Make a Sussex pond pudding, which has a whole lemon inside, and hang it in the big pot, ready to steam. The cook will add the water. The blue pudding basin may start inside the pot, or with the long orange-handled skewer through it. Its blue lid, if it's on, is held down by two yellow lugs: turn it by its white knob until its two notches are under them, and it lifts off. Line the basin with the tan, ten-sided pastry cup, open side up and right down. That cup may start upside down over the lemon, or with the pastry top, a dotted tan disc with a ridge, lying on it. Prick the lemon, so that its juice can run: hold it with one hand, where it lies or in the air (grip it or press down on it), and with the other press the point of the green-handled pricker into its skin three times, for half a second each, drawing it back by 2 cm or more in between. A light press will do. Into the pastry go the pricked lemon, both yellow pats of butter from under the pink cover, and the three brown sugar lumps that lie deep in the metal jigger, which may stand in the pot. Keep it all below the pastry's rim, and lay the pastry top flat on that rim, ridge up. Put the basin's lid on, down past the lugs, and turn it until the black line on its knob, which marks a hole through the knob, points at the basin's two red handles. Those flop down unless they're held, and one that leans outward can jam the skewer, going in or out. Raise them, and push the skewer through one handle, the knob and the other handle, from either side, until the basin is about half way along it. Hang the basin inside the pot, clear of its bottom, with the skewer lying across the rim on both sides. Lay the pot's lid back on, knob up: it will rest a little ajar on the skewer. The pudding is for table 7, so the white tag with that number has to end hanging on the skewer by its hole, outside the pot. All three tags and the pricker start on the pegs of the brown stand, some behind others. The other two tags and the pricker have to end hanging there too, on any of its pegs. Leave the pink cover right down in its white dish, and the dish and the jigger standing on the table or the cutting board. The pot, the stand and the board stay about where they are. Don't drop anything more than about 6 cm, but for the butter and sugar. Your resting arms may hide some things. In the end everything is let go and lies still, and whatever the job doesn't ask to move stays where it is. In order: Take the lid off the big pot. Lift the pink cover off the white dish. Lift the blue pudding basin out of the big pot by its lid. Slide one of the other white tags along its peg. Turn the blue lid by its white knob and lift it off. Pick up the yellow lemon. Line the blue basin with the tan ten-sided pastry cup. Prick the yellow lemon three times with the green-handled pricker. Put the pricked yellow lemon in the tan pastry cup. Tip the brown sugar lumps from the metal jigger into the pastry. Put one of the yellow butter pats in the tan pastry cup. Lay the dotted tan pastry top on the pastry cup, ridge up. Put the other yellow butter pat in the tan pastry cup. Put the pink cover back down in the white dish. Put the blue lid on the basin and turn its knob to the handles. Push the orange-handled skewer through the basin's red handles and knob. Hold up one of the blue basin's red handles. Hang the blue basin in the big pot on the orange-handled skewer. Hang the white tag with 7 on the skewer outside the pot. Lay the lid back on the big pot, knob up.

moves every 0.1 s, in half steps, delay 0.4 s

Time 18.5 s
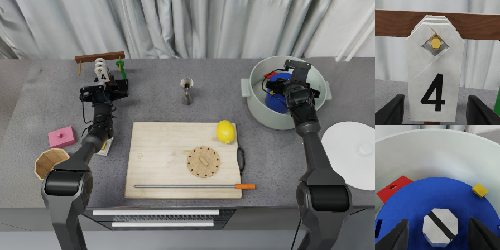C561 R587683390521565573596499473051 L426690406489508599599500511050

R504500500 L497496499
R504500500 L500496500
L500496500
L502496499
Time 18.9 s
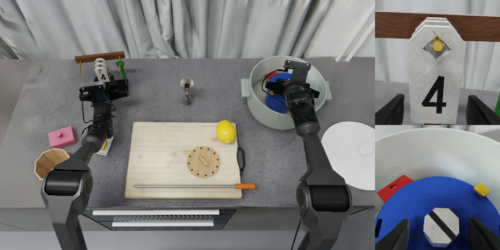C561 R587683390521565573596499474051 L426689406489508599599500511050

hold
R500496500
R500496500
hold
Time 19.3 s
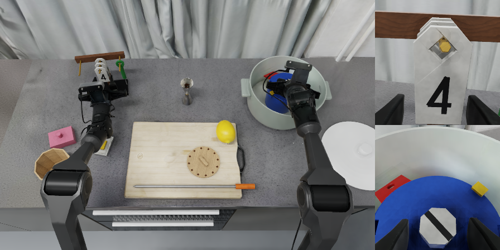C561 R588684390521565573596500473051 L425689406489507599599500511050

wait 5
R500500500500502500467 L500498500501500502481
R500500500500502500467 L500498500501500502481
R500500500500500500481 L500498500500500500490
R500500500499500498490
R500500500499500498491
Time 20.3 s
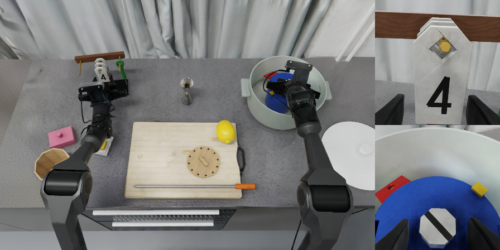C561 R588684390520565574596501473044 L425689406489507599599500511046

R500500500499500498491
L500498500500500500506
hold
R498488501 L501496497
R498478501 L501494497
R497468499 L504494491
R496454502 L508498485
R495440503505498502490 L509502479
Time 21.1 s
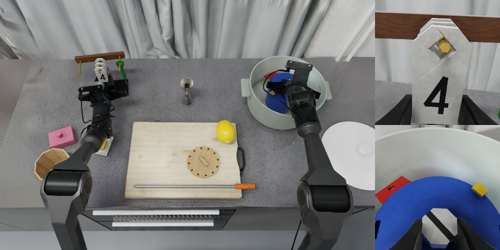C561 R588683390521565573596501472028 L425689406489507599599500511036

R493432504505498502490 L508504476
R493428499505498502490 L506504472
R495424494 L504504469
R490422485504496500490 L490504464
